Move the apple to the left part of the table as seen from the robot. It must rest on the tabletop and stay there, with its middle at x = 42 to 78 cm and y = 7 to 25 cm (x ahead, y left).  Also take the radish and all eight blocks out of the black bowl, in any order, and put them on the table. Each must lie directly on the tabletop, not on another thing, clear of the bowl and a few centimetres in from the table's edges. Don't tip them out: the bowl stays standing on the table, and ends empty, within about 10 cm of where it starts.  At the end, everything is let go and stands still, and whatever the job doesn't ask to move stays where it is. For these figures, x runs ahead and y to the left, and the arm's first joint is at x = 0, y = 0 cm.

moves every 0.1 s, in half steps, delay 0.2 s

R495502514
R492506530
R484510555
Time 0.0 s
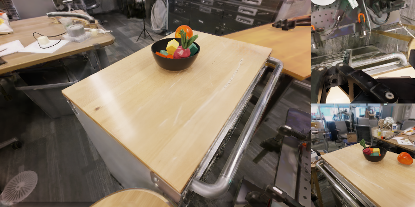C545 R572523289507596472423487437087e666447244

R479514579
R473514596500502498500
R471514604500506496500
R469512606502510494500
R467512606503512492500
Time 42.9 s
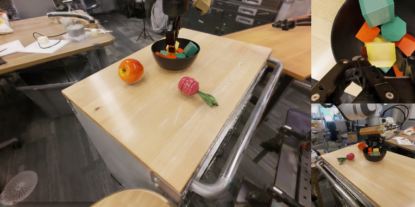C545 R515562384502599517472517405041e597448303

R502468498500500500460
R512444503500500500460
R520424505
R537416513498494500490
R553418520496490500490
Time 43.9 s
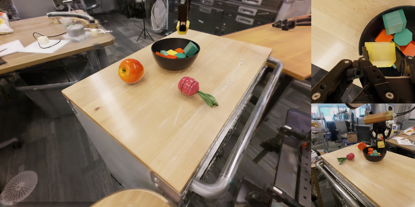C545 R527545392505599515479515403041e603444301

R570502535484470505490
R562522532484470505490
R556538528483470507490
R541560523485472507490
R529578518485474507490
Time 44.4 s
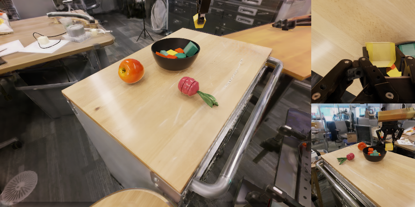C545 R542545400504600507496507400041e607444304

R517588513489478507490
R505588512491482507490
R499570510495488510490
R494558506497492510490
R494546506499496510490
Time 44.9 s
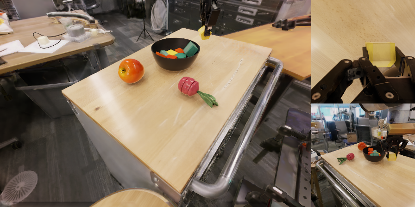C545 R547559402505600500508500400041e606448309

R494540502499496510490
R494530502499498510490
R494526502499498510490
R494524502501498510490
R494524502501498510490
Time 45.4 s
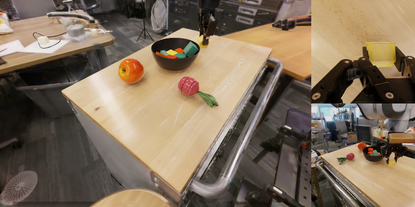C545 R547566403504600500509499400041e604450312

R496524500501498510490
R496524500499498508490
R496524500499498508490
R496520502499498508490
R494514502501498510490
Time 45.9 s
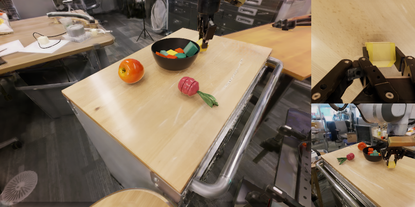C545 R547569403504600500509499400041e604451313

R494510502501498510519
R496506502501498510519
R496504500499498508519
R496504500499500508512
R498504500499500508500
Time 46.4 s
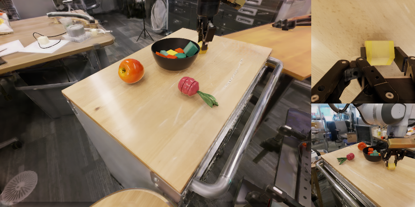C545 R547571403503600500510500400056e603452314

hold
hold
R498498496
R496496496
R498496496
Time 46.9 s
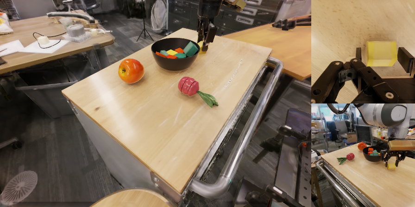C545 R547572404500600500510500400059e604452314

R500496498
R502496498
R502496498
R502496498
R502496498
hold
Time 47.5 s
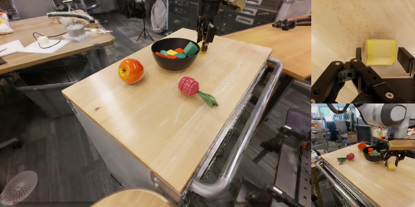C545 R546571403500600500510500401059e604451314

hold
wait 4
R500486500
R500470500
R495446492
R491428483
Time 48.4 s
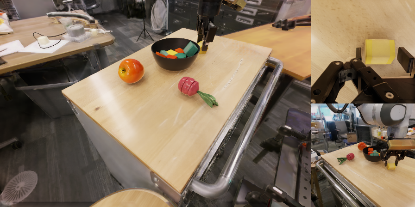C545 R546570403499600500510500401059e605450313

R480420469
R471420458
R461430447500502500500
R458440439502504500500
R456454433502504500495
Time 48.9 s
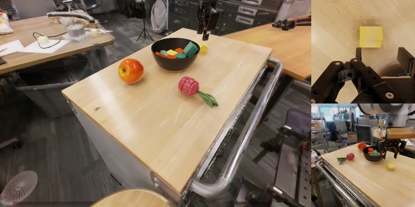C545 R544558400499600501510501401059e607447308

R459462429502504500495
R474476446
R477486452
R479494458500504500500
R479498460
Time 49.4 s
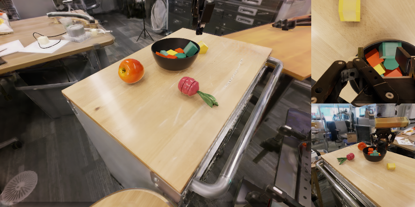C545 R535549388497600502510503400054e608442301

R480500469
R482506477
R485512483
R487516489
R487518491
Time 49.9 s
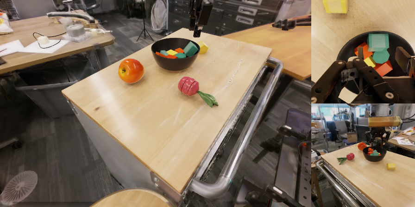C545 R532550383497600502509502400054e609441298

R486516493
R488516497
R488518501
R490518503
R490514505
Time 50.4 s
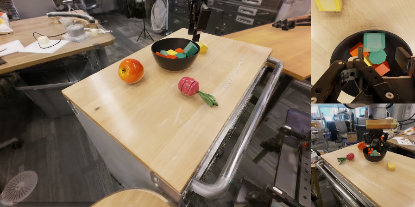C545 R531552380497600501509502400054e608441298

R488512505
R487508507
R487508507
R487508507
R487508507
R489508507
R491508507
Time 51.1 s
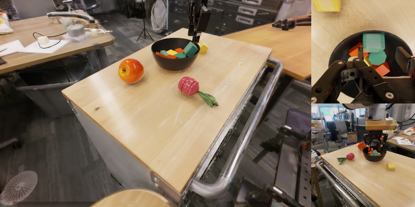C545 R531553380496600502508502400054e608442298

R495506508
R497502508
R499498508
R499496508
R502496504
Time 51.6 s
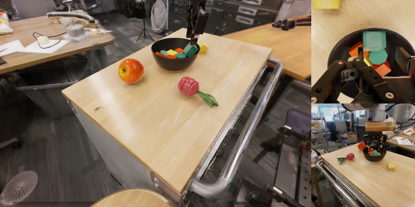C545 R530554380496600502508502400054e607442299

hold
hold
hold
hold
hold
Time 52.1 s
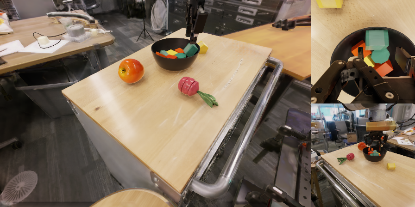C545 R529554381496600503508503400054e607442299

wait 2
R502508500
R500516500498502498500
R500516502
R498520502
R498522504
R496524504
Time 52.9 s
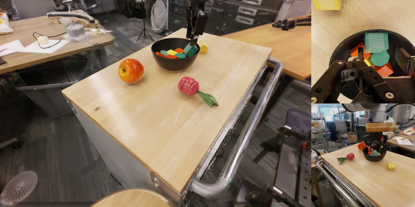C545 R530556381497600502507502400054e606443300

R496520506
R494520506
R491518507
R491520507
R493516508
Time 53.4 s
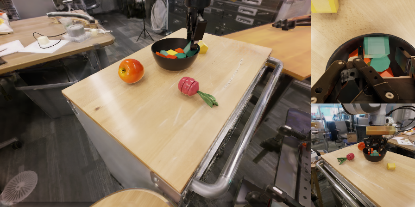C545 R530560380499600500507500400054e605444301

R493516508
R494516506
R494512506
R496508506
R496504506
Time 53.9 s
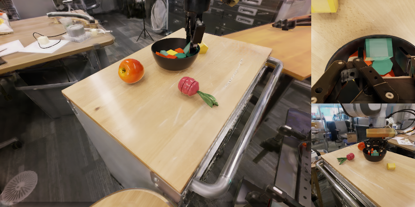C545 R530563381499600500507500400054e604445302

R496502506
R496502504
R496502504
R498502502
hold
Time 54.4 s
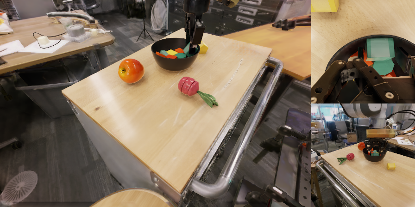C545 R529563381498600501507501400054e604445302

hold
hold
hold
hold
hold
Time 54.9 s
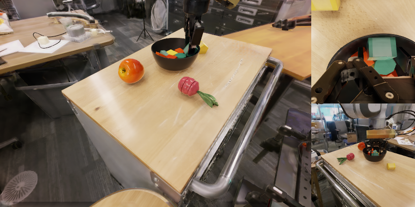C545 R529563381497600502507502400054e604445302

hold
hold
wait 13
R500500500500500498460
R500500500500500498460
R500500500500500498460
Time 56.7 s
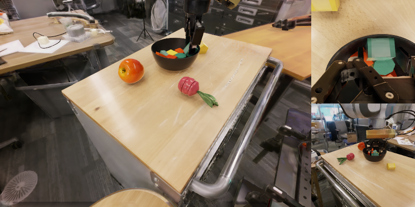C545 R530563381497600502507502400051e604445302

R498500500500500500460
R498484500498500500463
R500468500498500500463
R506442500498500500463
R510420501
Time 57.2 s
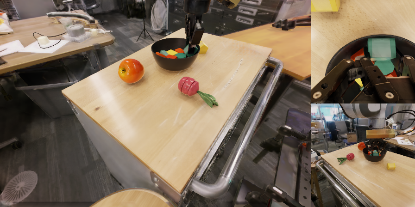C545 R530563381498600502507502400037e605444302

R530420504499500490490
R550428505499500480490
R567462511500500468490
R577494513499500460490
R573528515499500454490
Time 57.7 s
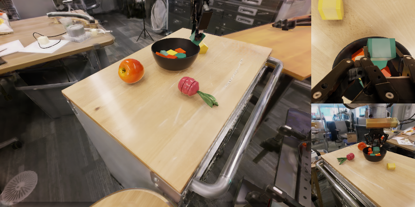C545 R535551381504600503507502400037e608442298

R565548516499500452490
R547568517499500460490
R531576518498502470490
R517566517497502478490
R509556517499502486490
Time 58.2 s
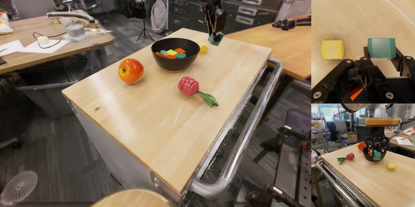C545 R551556382532595504508501400037e606443300

R501546516499500492490
R497540514
R493530516
R489530515
R487530515
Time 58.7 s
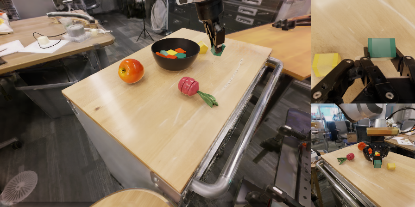C545 R555564382538592503507500400037e602446304

R487532513
R487534513
R487534511
R489534511
R489528511
